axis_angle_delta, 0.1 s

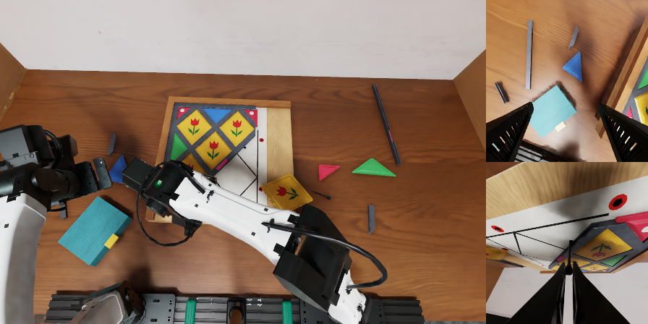R 289 92 128, 50 -15 -85, 27 96 -1, 10. L 267 356 174, 39 16 -91, 38 -93 0, 91. Camera 48 -1 751, 43 -1 -90, 1 -100 2

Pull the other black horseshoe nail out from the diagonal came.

right position: 0.3 0.1 1.7; rotation: 0.55 -0.84 0.00 1.9; gripper: 0.6
left position: 0.0 0.0 0.0
